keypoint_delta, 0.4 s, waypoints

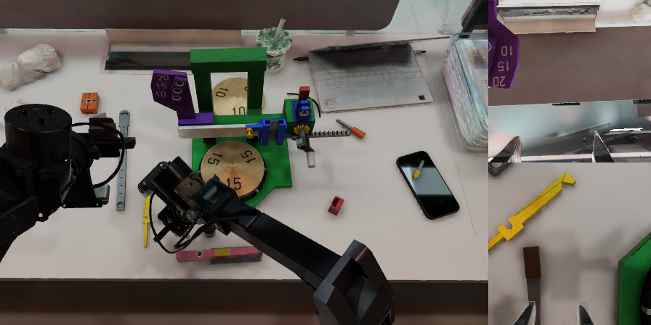R -126 796 320, -34 89 32, 65 -3 76, 27. L -230 502 345, -4 51 86, -100 -1 -5, 44. Camera 862, 1 88 48, 100 -1 0

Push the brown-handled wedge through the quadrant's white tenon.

R497486483527515472517517468 L500500500505499501496499501
